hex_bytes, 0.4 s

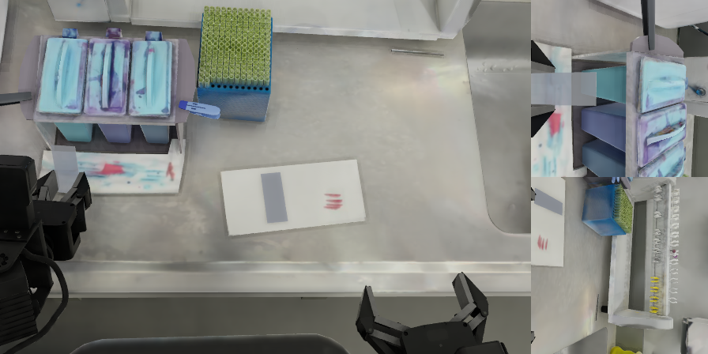R 229 719 142, -14 25 96, 99 0 15, 107. L -204 799 270, 8 60 80, 100 -6 -5, 31. Camera 850, 7 94 34, 100 -8 0

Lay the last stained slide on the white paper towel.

800800800800800800000816A5D74674259775CCF6
